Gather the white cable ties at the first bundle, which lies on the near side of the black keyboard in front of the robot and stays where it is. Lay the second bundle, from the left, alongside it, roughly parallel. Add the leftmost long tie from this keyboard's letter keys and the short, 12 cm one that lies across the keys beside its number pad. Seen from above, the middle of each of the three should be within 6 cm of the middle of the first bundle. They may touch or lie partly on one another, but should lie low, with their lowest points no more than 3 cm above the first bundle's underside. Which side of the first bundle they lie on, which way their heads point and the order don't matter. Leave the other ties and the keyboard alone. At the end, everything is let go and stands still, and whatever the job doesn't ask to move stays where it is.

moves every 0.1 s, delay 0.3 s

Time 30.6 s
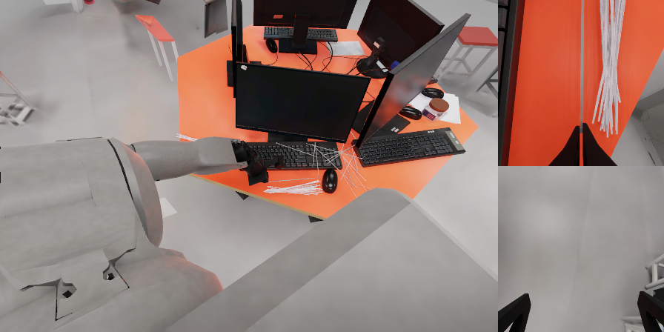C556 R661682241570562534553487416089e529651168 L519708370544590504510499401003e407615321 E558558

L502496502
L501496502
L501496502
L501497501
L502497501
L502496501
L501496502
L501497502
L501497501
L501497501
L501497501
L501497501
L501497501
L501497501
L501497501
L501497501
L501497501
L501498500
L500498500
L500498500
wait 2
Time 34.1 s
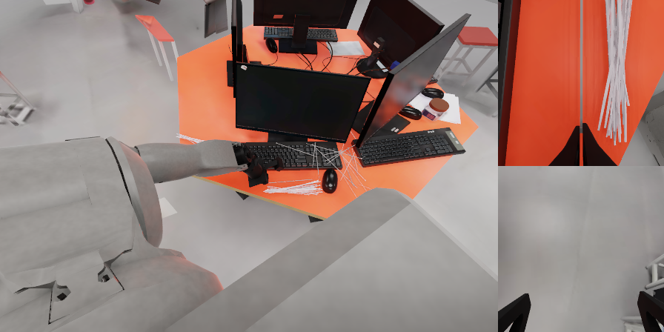C556 R661682241570562534553487416089e529651168 L519712371545589505509500400003e409617321 E558558

L501505499
L501505500
L500506499
L500506499
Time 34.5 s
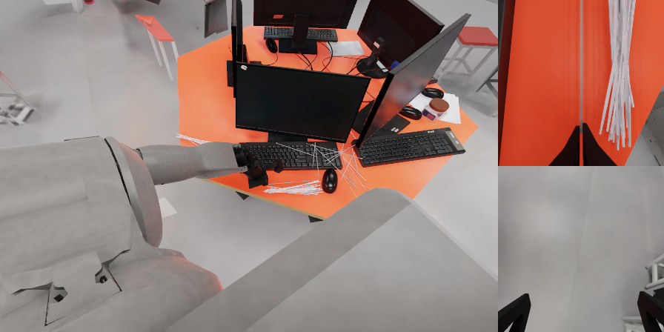C556 R661682241570562534553487416089e529651168 L519715371545589505509500400003e410618320 E558558

L500505499
L500505499
L499506499
L499507499
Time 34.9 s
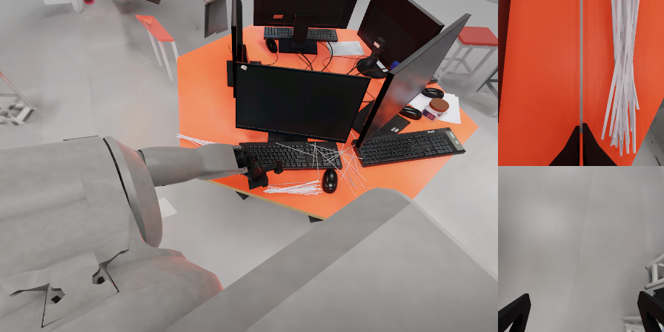C556 R661682241570562534553487416089e529651168 L520717371545589505510501400003e411619320 E558558

L500500500
L500500500
L499500499
L499499499
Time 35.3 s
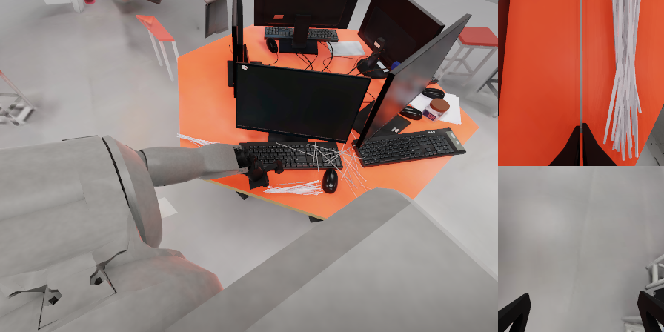C556 R661682241570562534553487416089e529651168 L520717371545589504509500400003e411619320 E558558

hold
hold
hold
L500499499500500499517
L500499499500500499517
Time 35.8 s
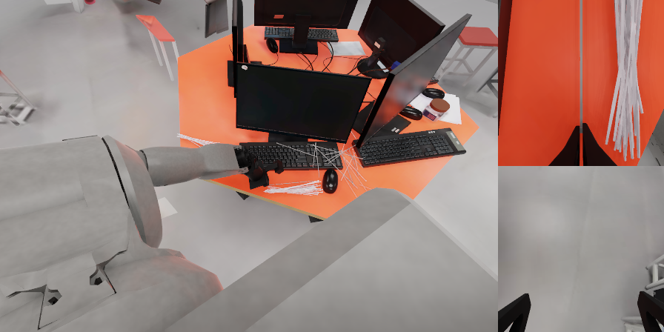C556 R661682241570562534553487416089e529651168 L520717371545589504509500400003e412619320 E558558

L499500499499500500512
hold
hold
hold
hold
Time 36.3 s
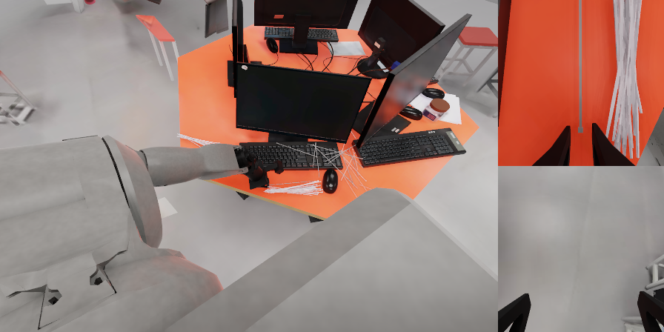C556 R661682241570562534553487416089e529651168 L520717371545589504509500400018e411619320 E558558

L499490500
L499481500
L500473501501497498500
L499472502502494496500
L498475501502488491500
L497480498501482487500
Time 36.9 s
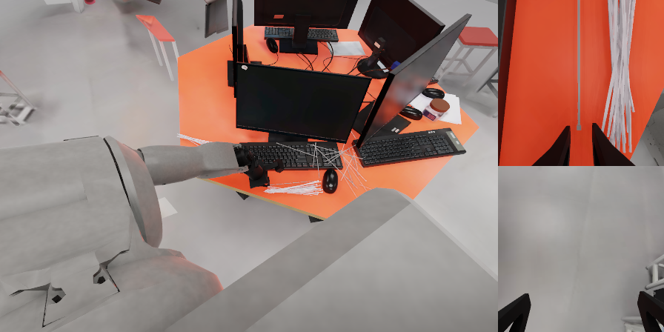C556 R661682241570562534553487416089e529651168 L521713371546588505510500400018e410619319 E558558

L500487493501480486500
L502495489499487491500
L507492492499487491500
L506489502501489493500
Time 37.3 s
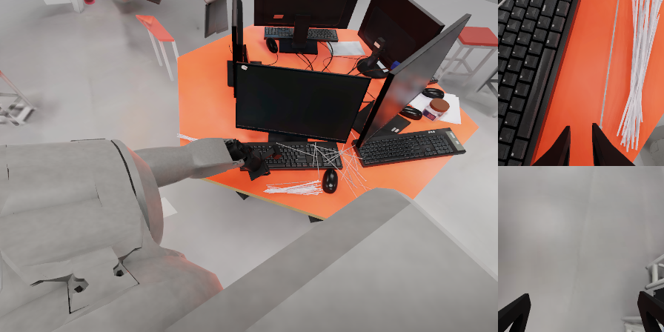C556 R661682241570562534553487416089e529651168 L520702377555581520529504404018e405620311 E558558

L519489507502485495500
L523497500500487498500
L541495503500480497500
L554494506500475497500
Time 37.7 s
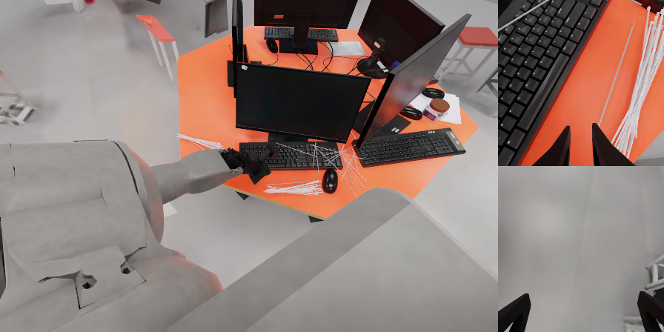C556 R661682241570562534553487416089e529651168 L521699377558575532547502412018e406627297 E558558

L565494511500469497500e596548456
L576494509500465496500e617546453
L582496510500461496500e634539453
L587497511500458496500e648529456
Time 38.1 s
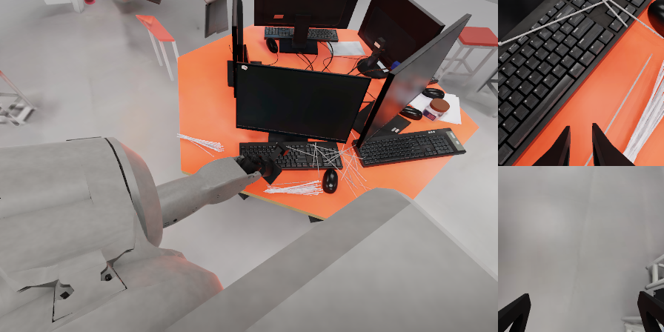C556 R661682241570562534553487416089e529651168 L532699380549573547566503425018e420638288 E558558

L594496512500455496500e661518461
L590499516499460496500e651507476
L584502521499465497500e639498490
L570504521499474498500e612493501
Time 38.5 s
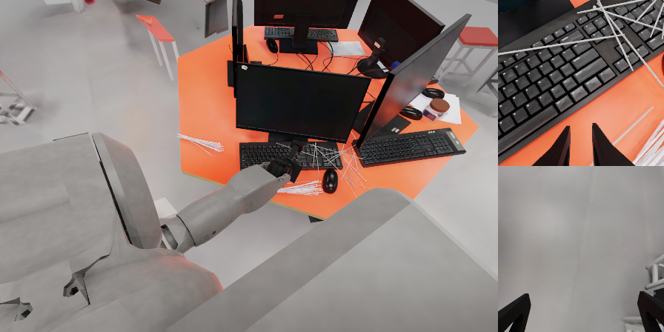C556 R661682241570562534553487416089e529651168 L545700383535572560585502447018e445648279 E558558

L556506521499481498500e587490509
L542503515499487498500e562491509
L528499508499493499500e537493506
L513496502
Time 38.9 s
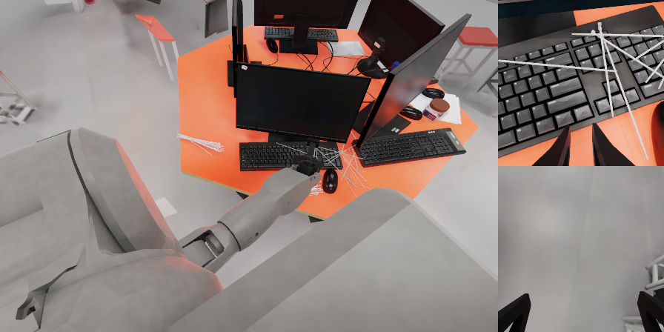C556 R661682241570562534553487416089e529651168 L560703389520571567596501471018e472650276 E558558

L500497500
L495502500
L496501501
L498499501
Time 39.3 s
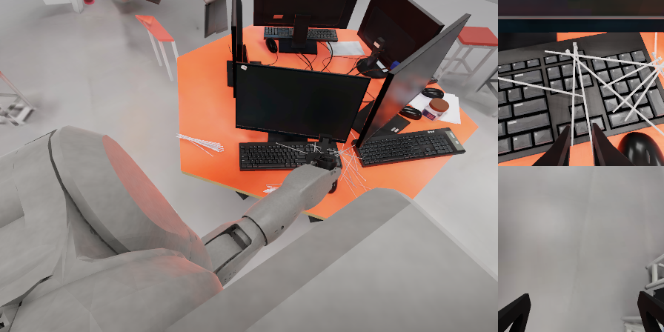C556 R661682240570562534553487416089e529651168 L571702392516571569598498479018e486648279 E558558

L498498501
L498498501
L499498501
L499498501
L498498501
L498498501
L499498501
L499498501
L499498501
L499498501
L499498501
L499498501
L499498501
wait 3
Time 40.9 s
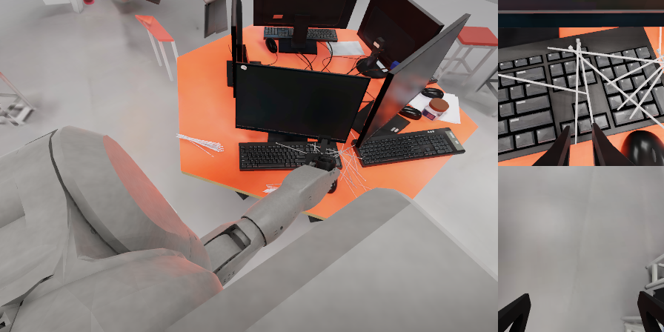C556 R661682241570562534553487416089e529651168 L570703392515571568598499479018e486649279 E558558

hold
L502500508
L505501515
L505502523
L510497527501501499500
L510496526
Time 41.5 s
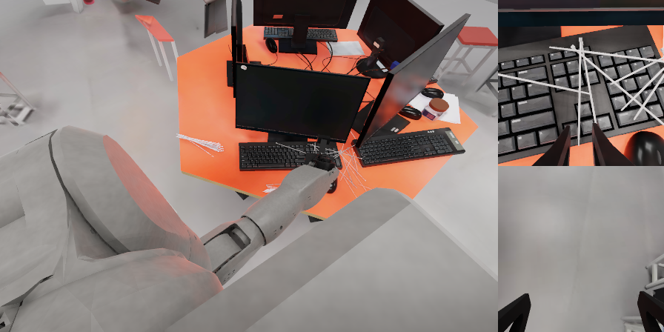C556 R661682241570562534553487416089e529651168 L569705393514572568598500480018e486648280 E558558

L508499524
L506501518
L506501514
L505501512
